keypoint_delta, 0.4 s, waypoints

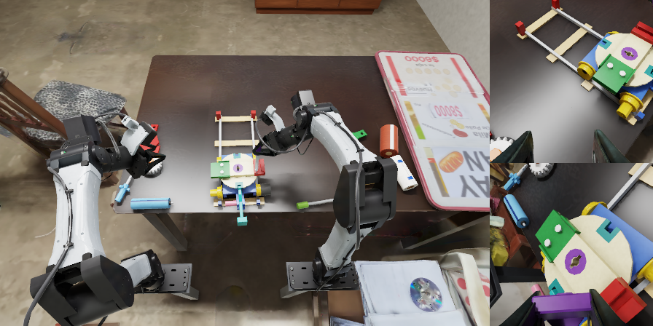R 54 660 442, -77 63 1, 47 57 68, 31. L -235 596 385, 55 62 56, 71 0 -70, 41. Camera 843, 1 86 51, 100 -2 0

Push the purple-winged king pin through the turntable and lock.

R457498495507503501461451471 L500500500497500503503500497
